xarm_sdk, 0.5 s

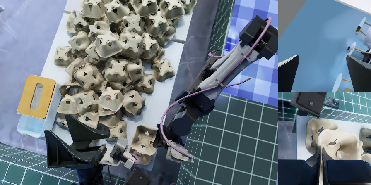R 36 76 123, -2 88 -47, 87 25 42, 2. L 274 160 429, 67 -63 40, 13 -43 -89, 86. Camera 125 58 919, 10 -14 -99, -82 -58 0
right.set_servo_cartesian([35.8, 75.5, 122.8, 138.4, -50.8, 140.2])
right.set_gripper_position(17)
left.set_servo_cartesian([273.8, 160.2, 429.1, -66.1, -12.0, -138.7])
left.set_gripper_position(843)

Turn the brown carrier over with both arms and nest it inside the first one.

right.set_servo_cartesian([26.2, 107.8, 115.5, 141.0, -49.2, 138.2])
right.set_gripper_position(0)
left.set_servo_cartesian([275.2, 161.3, 426.4, -66.2, -12.3, -138.3])
left.set_gripper_position(845)
